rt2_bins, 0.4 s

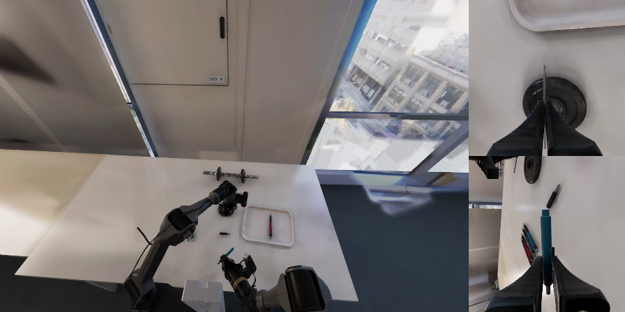R 136 7 80, 71 51 -48, -33 -37 -87, 9. L 410 2 59, 20 -1 -98, -97 14 -20, 2. Camera -100 -42 952, 71 4 -71, 6 -100 1

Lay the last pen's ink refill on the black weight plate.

0 128 128 128 128 128 128 255 128 120 116 129 136 127 255
